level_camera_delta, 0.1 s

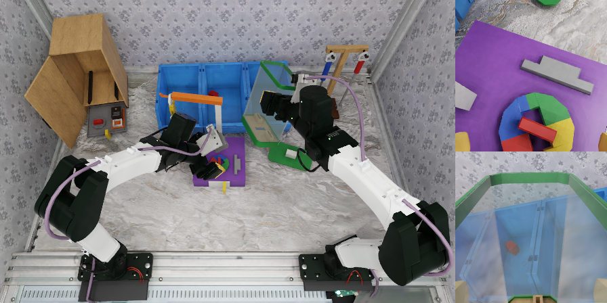R 143 668 551, -30 35 89, 92 33 18, 76. L -39 844 455, 65 72 26, 36 1 -93, 75. Camera 943, 0 87 49, 100 0 0

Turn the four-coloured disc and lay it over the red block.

R519465473524497494459 L501501498500501500501
